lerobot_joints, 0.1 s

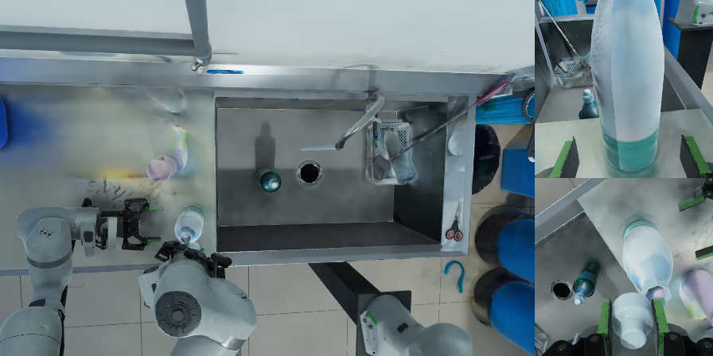R joints 81 40 -31 -62 20 97 -96, 344 343 640, -2 0 -100, 49 87 -1, 35. L joints 75 44 -31 -113 -24 88 150, 371 440 452, -8 -97 -21, -100 9 0, 86. Camera 598 285 1506, -9 -14 -99, 0 -99 14
{"right_j1.pos": 80.8, "right_j2.pos": 40.3, "right_j3.pos": -31.2, "right_j4.pos": -62.3, "right_j5.pos": 20.1, "right_j6.pos": 97.4, "right_j7.pos": -96.4, "right_grip.pos": 40, "left_j1.pos": 75.4, "left_j2.pos": 43.9, "left_j3.pos": -30.7, "left_j4.pos": -112.9, "left_j5.pos": -24.5, "left_j6.pos": 88.2, "left_j7.pos": 149.7, "left_grip.pos": 98}

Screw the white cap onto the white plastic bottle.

{"right_j1.pos": 79.1, "right_j2.pos": 42.0, "right_j3.pos": -31.3, "right_j4.pos": -57.4, "right_j5.pos": 19.9, "right_j6.pos": 94.5, "right_j7.pos": -96.1, "right_grip.pos": 0, "left_j1.pos": 75.4, "left_j2.pos": 43.9, "left_j3.pos": -30.7, "left_j4.pos": -112.9, "left_j5.pos": -24.5, "left_j6.pos": 88.2, "left_j7.pos": 149.7, "left_grip.pos": 98}
